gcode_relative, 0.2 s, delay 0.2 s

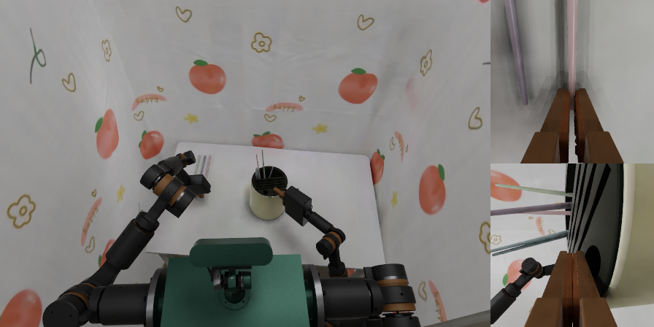R 421 -152 206, 74 65 -16, -12 -11 -99, 0. L 510 169 24, 4 -26 -96, -11 -96 25, 2. Camera -144 -33 1207, 57 0 -82, -2 -100 -2

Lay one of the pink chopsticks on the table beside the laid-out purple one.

T1 G91 G1 X-0.2 Y0.0 Z0.0
T2 G91 G1 X-0.8 Y0.3 Z-0.6 A0.0 B0.0 C0.0 S17.4
